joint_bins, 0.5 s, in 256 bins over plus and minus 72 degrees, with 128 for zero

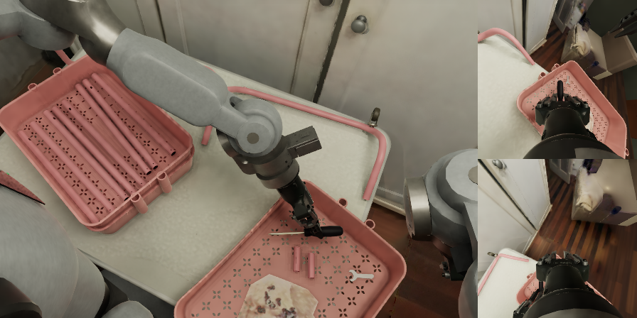R joints -6 8 -43 115 149 3 81, 398 -466 233, 21 -31 -93, -85 -53 -1, 24. L joints 2 -86 76 -72 -111 31 -11, 385 -276 77, -2 -61 -79, -72 -54 43, 22. Camera 103 -266 833, 38 26 -89, 57 -82 0

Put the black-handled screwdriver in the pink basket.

128 128 128 128 128 128 128 62 134 122 132 141 133 124 135 0
